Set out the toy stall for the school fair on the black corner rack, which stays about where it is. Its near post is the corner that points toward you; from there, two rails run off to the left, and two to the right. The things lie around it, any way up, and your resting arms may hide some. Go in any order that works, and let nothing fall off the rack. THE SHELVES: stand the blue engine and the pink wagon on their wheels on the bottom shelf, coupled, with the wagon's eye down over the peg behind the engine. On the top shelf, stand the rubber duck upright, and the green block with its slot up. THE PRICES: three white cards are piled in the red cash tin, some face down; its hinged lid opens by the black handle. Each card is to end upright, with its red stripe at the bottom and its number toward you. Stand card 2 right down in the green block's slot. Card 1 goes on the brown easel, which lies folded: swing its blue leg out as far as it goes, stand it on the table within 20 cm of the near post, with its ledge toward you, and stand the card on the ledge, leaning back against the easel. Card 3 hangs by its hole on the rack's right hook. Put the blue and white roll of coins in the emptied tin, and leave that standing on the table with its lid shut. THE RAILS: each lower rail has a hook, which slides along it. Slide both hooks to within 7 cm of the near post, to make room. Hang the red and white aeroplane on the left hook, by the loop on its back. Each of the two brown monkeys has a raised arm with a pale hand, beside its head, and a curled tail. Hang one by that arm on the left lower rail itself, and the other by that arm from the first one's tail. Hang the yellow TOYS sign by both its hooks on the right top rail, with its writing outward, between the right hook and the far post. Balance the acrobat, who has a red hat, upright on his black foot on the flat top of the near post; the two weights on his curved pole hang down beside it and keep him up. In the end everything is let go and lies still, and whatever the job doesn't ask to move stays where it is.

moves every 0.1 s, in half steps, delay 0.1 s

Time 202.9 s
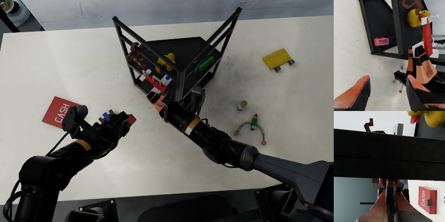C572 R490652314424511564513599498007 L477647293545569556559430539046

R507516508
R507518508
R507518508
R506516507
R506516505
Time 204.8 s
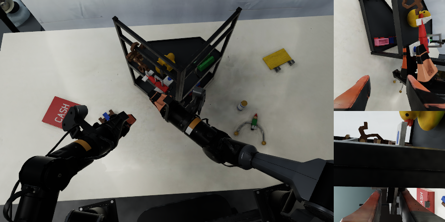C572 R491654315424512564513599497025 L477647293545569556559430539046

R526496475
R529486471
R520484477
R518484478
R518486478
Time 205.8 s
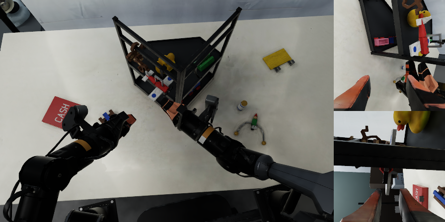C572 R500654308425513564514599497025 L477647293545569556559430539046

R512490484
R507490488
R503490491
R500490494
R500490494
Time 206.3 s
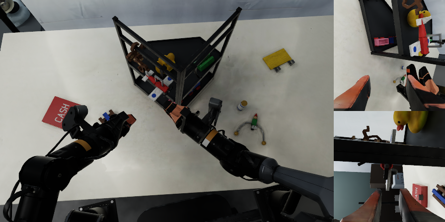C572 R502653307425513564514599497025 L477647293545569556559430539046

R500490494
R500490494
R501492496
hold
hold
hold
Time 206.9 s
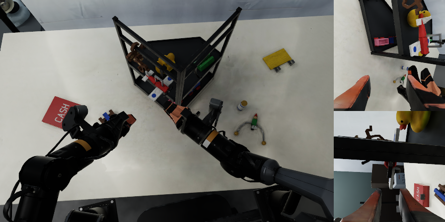C572 R502652306424512564513599497025 L477647293545569556559430539046

hold
R498522480504498493500 L486526510495496512500
R496542457506496486500 L473550523490492524500
R496542459506496486500 L473548521490494524500
R498548457506498484500 L469552522491492526500
R496558451507496481500 L471554521491494526500
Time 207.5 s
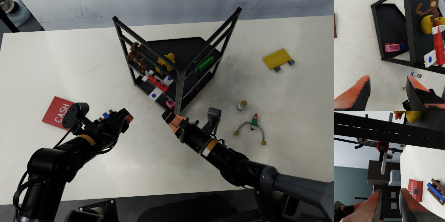C572 R501657299424514563519598502025 L473655296535577553565439545046

R495568443508496477500 L468558524492494528500
R498556459505496482500 L475544520494494523500
R499554456507496481500 L475544520492494523494
R500558452506496479500 L473548521493494525494
R501566441507496475500 L468556524492494528500
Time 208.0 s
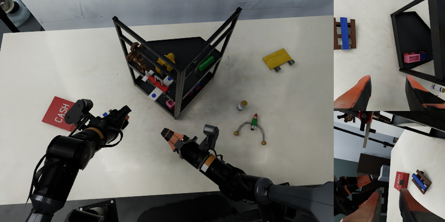C572 R501667288423520561531595507025 L467665300519585549572454552041

R501556456506498479500 L474544518494496523500
R503556455506498479500 L474544518494496523500
R504558451508496479500 L473548521493494525500
R506566442509494474500 L468556524492492529500
R506554457508496479500 L474544518494494523500
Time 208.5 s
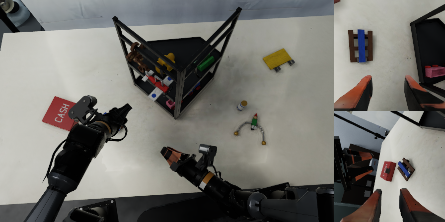C572 R501678276424528559544589514025 L462676304502590544576470557041

R506534477505500488500 L472548517495494525500
R505518494502502493500 L468554520494494529500
R502512501 L467558522493494531500
R502512501 L475540516496496522500
R501510502 L479532513497498518494
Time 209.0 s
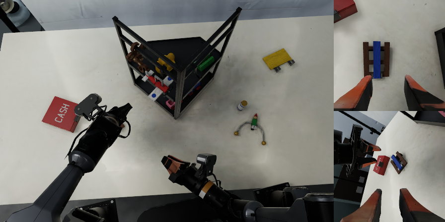C572 R501681273425530559548586516025 L456687308484591538578488562041

R500510500 L480528510497498518494
R500510500 L482528510497498518500
R500508500 L484524509498498515500
L485520507498498513500
L487516506499498511500
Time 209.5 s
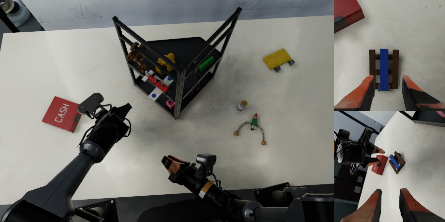C572 R501682273426531559549586516025 L452693310475590536577496564035

L489514505498500509500
L491512505498500509500
L491512505498500509500
L491510505498498509500
L495504504500500506500
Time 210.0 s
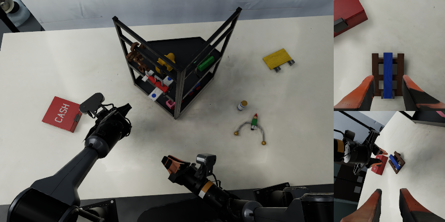C572 R501682273426531559549586516025 L450697310470589534577501564035

L497498503
L501494504
L501494502
L501494502
L501494502
L501494502
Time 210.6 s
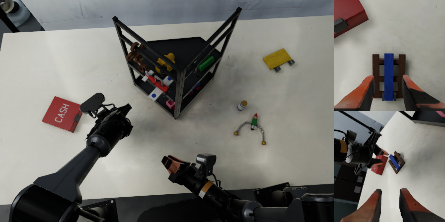C572 R501682273426531559549586516025 L450697311469589534577502564035

L499496502
L499496502
hold
hold
L492516509
L486532515502498501500
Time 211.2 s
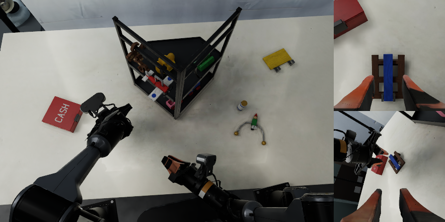C572 R501682273426531559549586516025 L450697311469589535577502564035

L488532514
L487536512
L486536508
L483536507
L485534505
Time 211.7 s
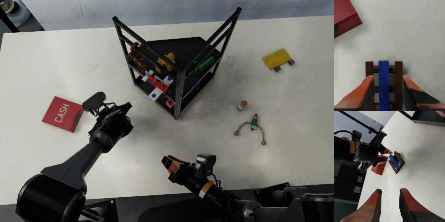C572 R501682273426531559549586516025 L449702315469588537577501563035

L488526502
L489524499
L489524499
L487526500
L487526500
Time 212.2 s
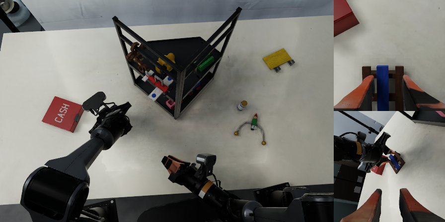C572 R501682273426531559549586516025 L448706316469588537577501563035

L489522497
L490516495
L491512492
L491510492
L493510492
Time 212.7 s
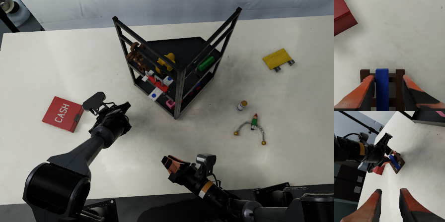C572 R501682273426531559549586516025 L447707317469588537577501563035

L493510492
L494508493
L497506497
hold
hold
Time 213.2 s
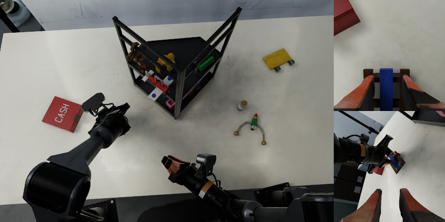C572 R501682273426531559549586516025 L446708316469588535577502564035

hold
hold
L500500500500500500475
L500500500500500500475
L500500500500500500487
L500500500500500500495
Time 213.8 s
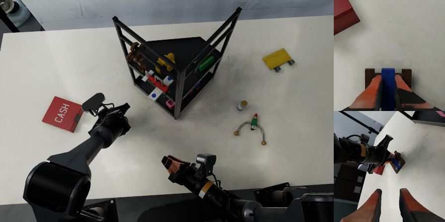C572 R501682273426531559549586516025 L447708316469588535577502564016

L500500500500500500495
L500500500500500500495
L500500500500500500504
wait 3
R500500500501500502512 L500484500
R500498500501500502512 L500468500
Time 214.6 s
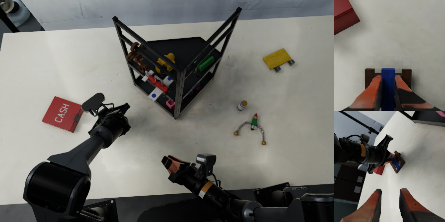C572 R501682273426532559549586516031 L447708316469588535577502564016

R500498500501500502506 L499440498
L499414502
L518414490503502489500
L538426474502502479500
L558450457500504466500
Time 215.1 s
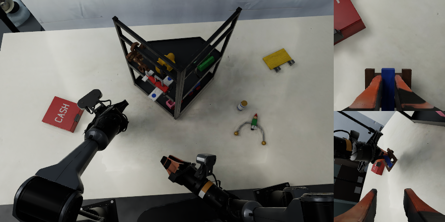C572 R501682273426531560549586515037 L448697314473590535577498564015

L568466448499506463500
L561480453498506467500
L565486451498506467500
L573484451501508462500
L567482459504508465500
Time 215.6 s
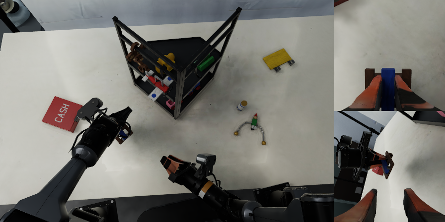C572 R501682273426531560548586516037 L459694303494594532575483564015

L569480458504508465500
L570480460504508465500
L568480463505508467500
L551484476505506475500
L542484481506506479500
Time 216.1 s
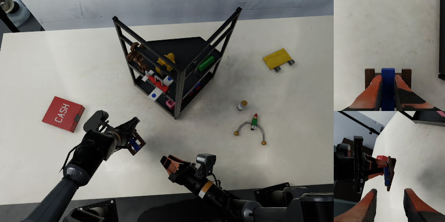C572 R501682273426531560548586516037 L470693294515594532571468563015

L537482485507506481500
L537482485507506481500
L536482487506506484500
L533484490506504486500
L529484491505504488500
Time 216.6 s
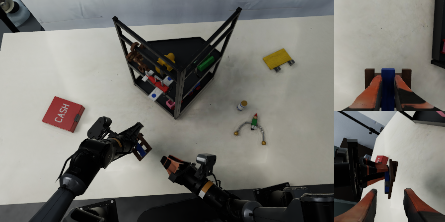C572 R501682273426531560548586516037 L475692290524592532568461562015

L525484493505504488500
L525484493507504489500
L525484493507504489500
L520484498506504492500
L515486502507504494500
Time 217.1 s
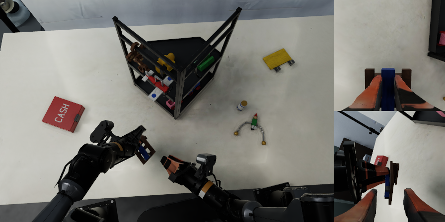C572 R501682273426531560548586516037 L478691288528590532566457562015

L514486504505504494500
L512486505505504496500
L510486505505504496500
L508486506505502496500
L507488504505502496500
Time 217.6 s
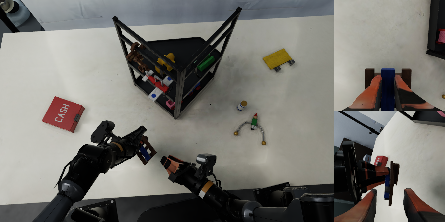C572 R501682273426531560548586516037 L478691288530590532566456561016

L506490505
L504494505
L503496503
L503496503
hold
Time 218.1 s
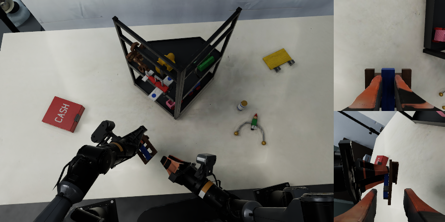C572 R501682273426531560548586516037 L479690288531589533566454560016

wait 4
R490504509
R479508519
R471508528
R466506531
R473504523496500501500
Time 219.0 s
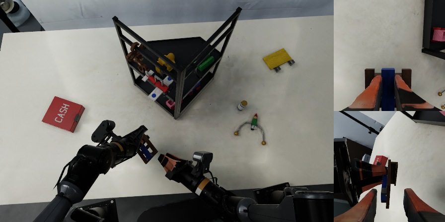C572 R498684276426531560549586517037 L479690288531589534566454560016

R477504520
R479506519
R479506519
R482506516
R486504515
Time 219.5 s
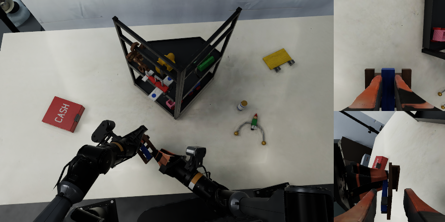C572 R494685279425531559549586516037 L479690288531589534566454560016

R486504515
R484504515
R484504515
R487502512
R492500509
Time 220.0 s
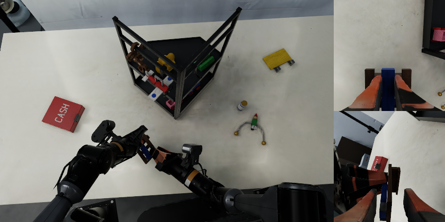C572 R492686281425531559549586516037 L479690288531589534566454560016

R496498507
R496498507
R498498507
R497498505
R497498503
hold
